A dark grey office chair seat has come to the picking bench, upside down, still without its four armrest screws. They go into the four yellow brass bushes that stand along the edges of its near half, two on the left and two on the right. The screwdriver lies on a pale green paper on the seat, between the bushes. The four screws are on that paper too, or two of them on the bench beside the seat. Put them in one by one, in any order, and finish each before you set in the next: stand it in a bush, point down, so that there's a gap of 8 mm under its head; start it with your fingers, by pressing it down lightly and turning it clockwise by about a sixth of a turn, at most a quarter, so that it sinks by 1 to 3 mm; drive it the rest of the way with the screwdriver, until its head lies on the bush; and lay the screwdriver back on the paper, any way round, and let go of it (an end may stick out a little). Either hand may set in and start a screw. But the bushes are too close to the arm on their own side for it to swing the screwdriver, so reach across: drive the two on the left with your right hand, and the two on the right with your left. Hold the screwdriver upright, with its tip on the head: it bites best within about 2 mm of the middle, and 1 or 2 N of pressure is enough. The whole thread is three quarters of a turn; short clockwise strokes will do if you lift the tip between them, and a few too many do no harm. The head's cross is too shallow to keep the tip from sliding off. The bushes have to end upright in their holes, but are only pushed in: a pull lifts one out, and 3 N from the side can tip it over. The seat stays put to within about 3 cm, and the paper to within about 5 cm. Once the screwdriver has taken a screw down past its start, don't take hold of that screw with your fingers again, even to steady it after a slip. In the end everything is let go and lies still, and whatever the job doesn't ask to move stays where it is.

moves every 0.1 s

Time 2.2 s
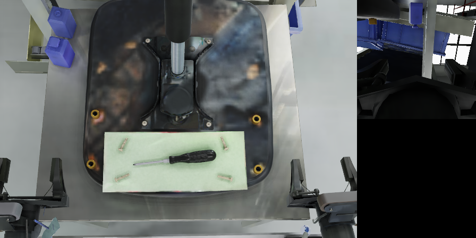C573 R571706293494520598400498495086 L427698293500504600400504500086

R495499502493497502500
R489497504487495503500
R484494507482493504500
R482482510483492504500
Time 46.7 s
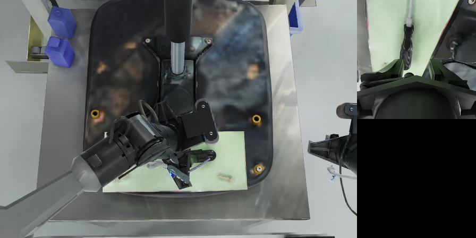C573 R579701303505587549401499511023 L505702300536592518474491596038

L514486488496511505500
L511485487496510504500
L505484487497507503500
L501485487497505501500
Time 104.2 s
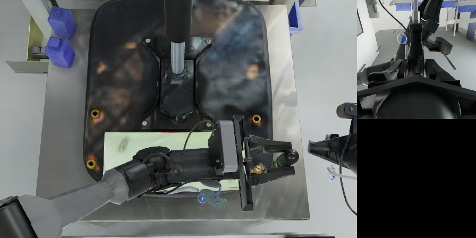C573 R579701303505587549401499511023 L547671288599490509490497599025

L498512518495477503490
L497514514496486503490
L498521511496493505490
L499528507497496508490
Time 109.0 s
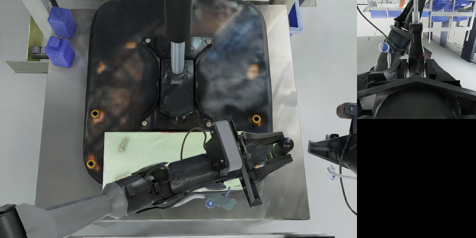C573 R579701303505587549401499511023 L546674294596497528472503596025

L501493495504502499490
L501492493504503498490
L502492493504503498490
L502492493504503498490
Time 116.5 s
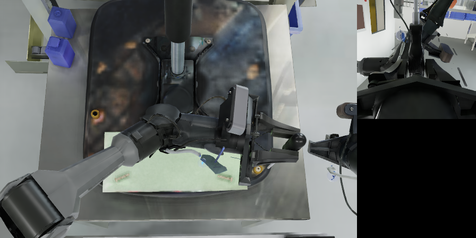C573 R579701303505587549401499511023 L550669293599495485516512598025

hold
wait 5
L498501499501493500490
L496503499503485500490
L495502500505478500490
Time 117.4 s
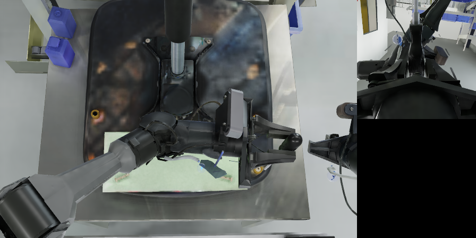C573 R579701303505587549401499511023 L549672294600496495506513599025

L495498499507476500490
L495496498507477499490
L495496498508477499490
L495496497508478499490
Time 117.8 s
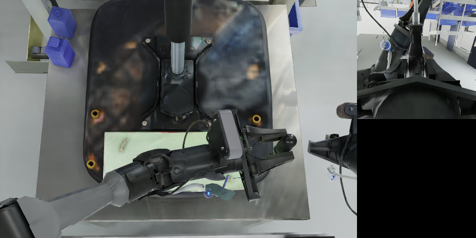C573 R579701303505587549401499511023 L547674294597498523477508597025

L495496496509478500490
L497492494508486499490
L499488494508494498490
L500485493507501497490
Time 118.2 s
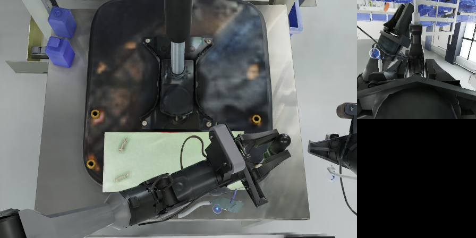C573 R579701303505587549401499511023 L545677296591501540460506591025

L502484490508504497490
L503484489508504497490
L503485489508504497490
L503486490507504497490
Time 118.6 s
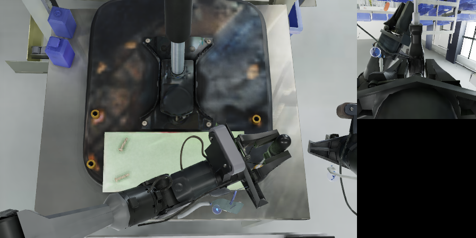C573 R579701303505587549401499511023 L545676295592500540460505592025

L502488492506503497490
L502491495504502498490
L501494498
L500497500
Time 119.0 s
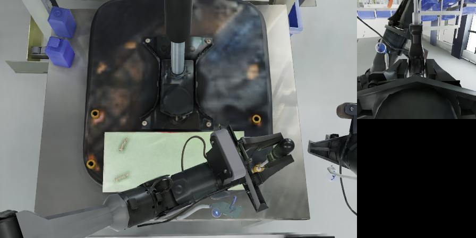C573 R579701303505587549401499511023 L546674293593497537463500593025

L500498501
hold
hold
hold
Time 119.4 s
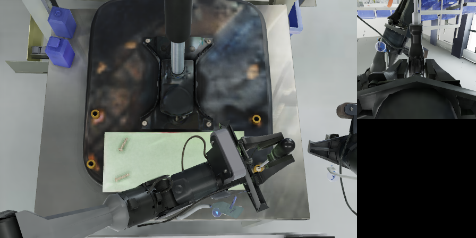C573 R579701303505587549401499511023 L546673293593496537463500593025

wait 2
L501504500
L501508500
L501518500499500502490
L502529500498500506490
L502537500497507509490
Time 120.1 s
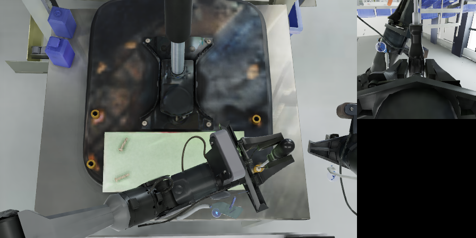C573 R579701303505587549401499511023 L546673293593495537463500593025

L502539499497514511490
L501530498497520508490
L501525498497522507490
L501524499497522507490
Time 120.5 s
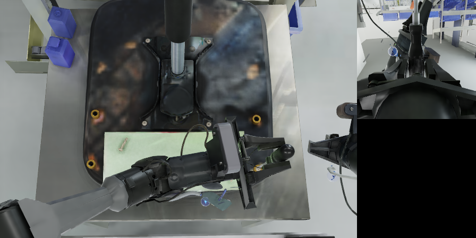C573 R579701303505587549401499511023 L547676291599498514486497599025

L501523499496521506490
L501522500496521506490
L501522502495520506490
L500507504494513502490
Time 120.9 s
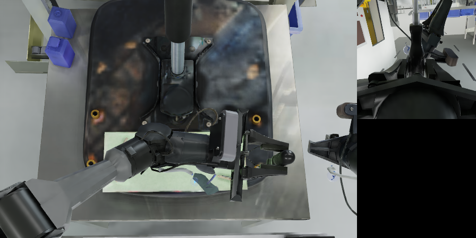C573 R579701303505587549401499511023 L546676288599498486514494599025

L499491506493505498490
L501488512490498499490
L503486517488495500490
L503487521487494501490
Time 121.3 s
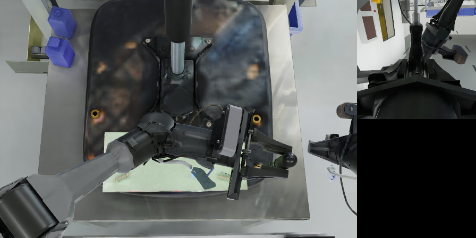C573 R579701303505587549401499511023 L547673286598496478522498598025

L503487522487494502490
L502487524487493502490
L503487524487493502490
L503492522489492502490
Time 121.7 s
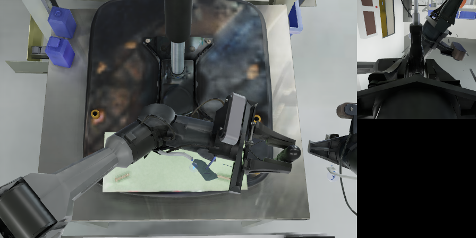C573 R579701303505587549401499511023 L547668288597496477523506597025

L502496520491492501490
L502500520493491501490
L502500520493491500490
L502500519494491500490
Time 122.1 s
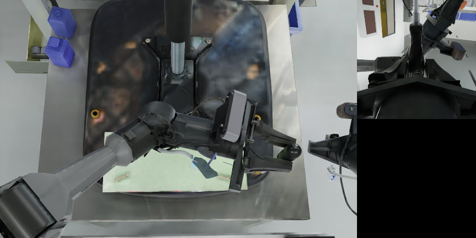C573 R579701303505587549401499511023 L547668288597497477523508597025

L502500520494491500490
L502500518494491500490
L502501514495493501490
L501502508497496501490
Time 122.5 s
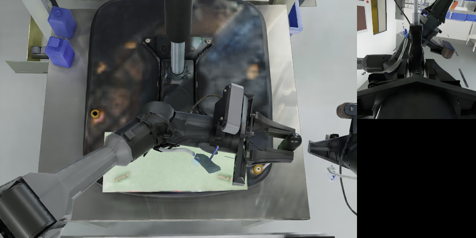C573 R579701303505587549401499511023 L547668293599496484516512598025

L500501503
hold
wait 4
L500494500501498501490
L501488502503496502490
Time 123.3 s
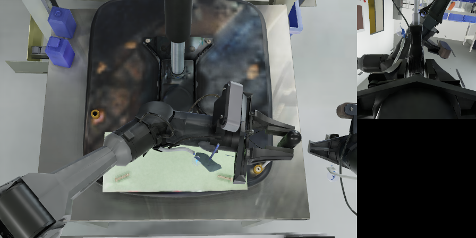C573 R579701303505587549401499511023 L547668293599496486515513598025

L501493507506490504490
L502501509509486506490
L502508509510484508490
L502513509511483509490
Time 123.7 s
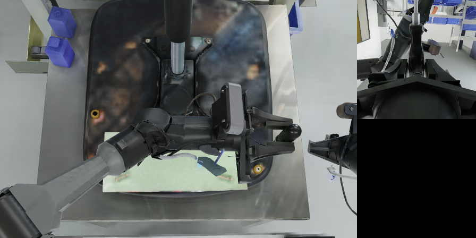C573 R579701303505587549401499511023 L547667297600504501499506600025

L501515509511483510490
L500516509511483511490
L498516508511483512490
L496515508511484513490
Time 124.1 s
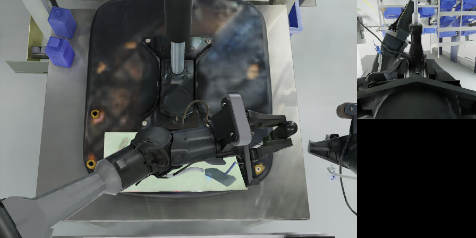C573 R579701303505587549401499511023 L546672300597514521479495598025

L494523508510485516490
L491531509509486518490
L490529507508488520490
L489523506508489520490
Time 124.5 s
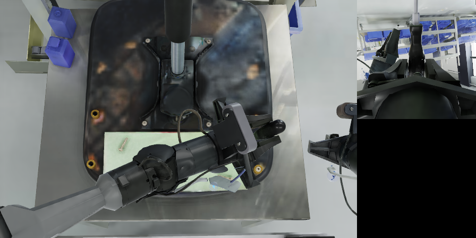C573 R579701303505587549401499511023 L542682304587531539464486592025

L487515505506491519490
L487509504506492519490
L487499504505494518490
L487491504504495518490
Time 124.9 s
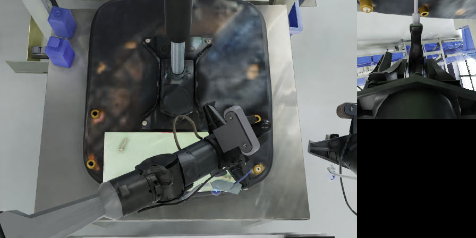C573 R579701303505587549401499511023 L536686305573549548456480587025

L485496503502496519490
L484503504500497519490
L482511504498498520490
L481516504496498520490
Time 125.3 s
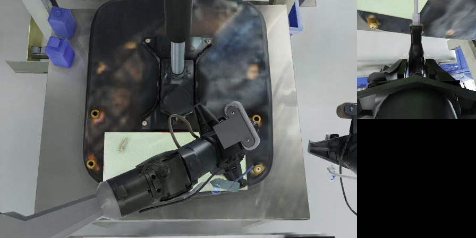C573 R579701303505587549401499511023 L530688304559566546454480587025

L479520505494499520490
L478525507493499521490
L477528507491499521490
L477529506490499520490
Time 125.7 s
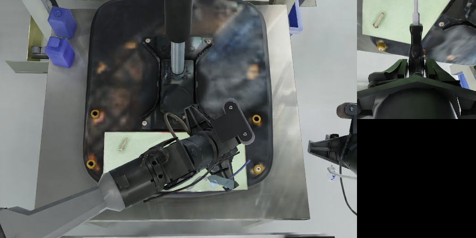C573 R579701303505587549401499511023 L523694301545582535454487588025

L476530504489499520490
L476530503489499519490
L481524505493500516490
L482521504493500514490
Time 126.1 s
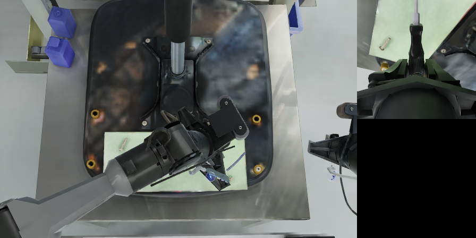C573 R579701303505587549401499511023 L517701299533592522453496588025

L482519504494500514490
L481519504494501514490
L483518504495501513490
L485518506498501511490
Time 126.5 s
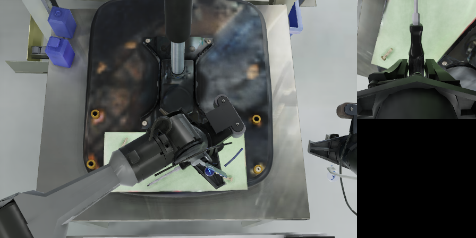C573 R579701303505587549401499511023 L514704298527595513452502588025

L488518506500502509490
L489518506501502509490
L488520506501502509490
L488521506501502509490
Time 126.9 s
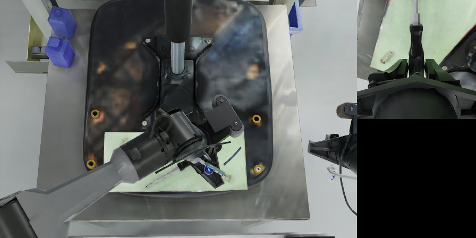C573 R579701303505587549401499511023 L514706298526596511452503588025

L488520506501502509490
L490517507502502508490
L491514507502502507490
L491513508503502507490
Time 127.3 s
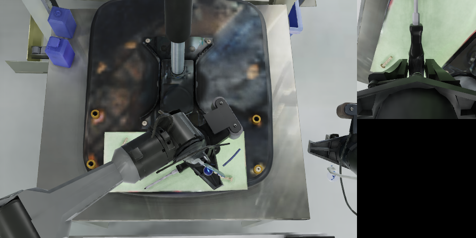C573 R579701303505587549401499511023 L513707297525596509452504587025

L491512508503502507490
L491512508503502507490
L491512508503502507490
L492510507503502506490
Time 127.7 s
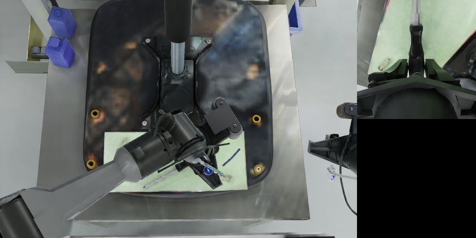C573 R579701303505587549401499511023 L512709298522597510452502588025

L493507505502502505490
L496503503501501503490
L497501501
L498500500
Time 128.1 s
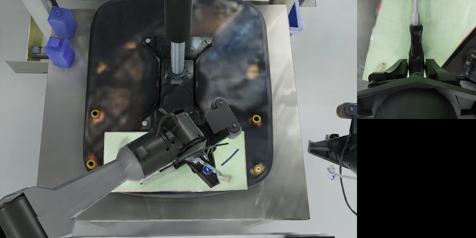C573 R579701303505587549401499511023 L511711299520597511454499589025

hold
hold
hold
hold
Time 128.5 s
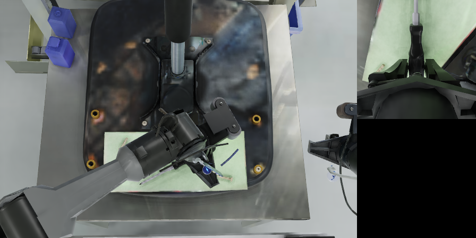C573 R579701303505587549401499511023 L511711299519598511454499589025

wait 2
L501502500
L501505500499500501490
L501508500
L501509500499500502490
L501509499
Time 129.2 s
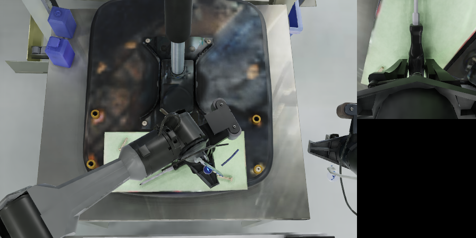C573 R579701303505587549401499511023 L511713299517598510454500589025

L501508499
L501506500499500501490
L501505501500500500514
L501503501500500500514
